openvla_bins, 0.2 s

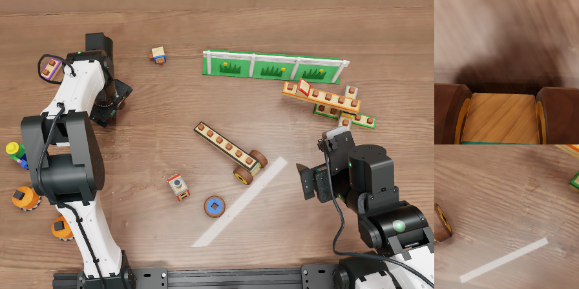R 216 33 769, -23 -38 90, 93 -34 9, 93. L -277 -89 956, -14 27 95, 48 -82 30, 76. Camera 903, 0 -33 -94

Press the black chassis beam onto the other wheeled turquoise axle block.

128 128 128 128 128 128 254 128 128 128 128 128 128 94
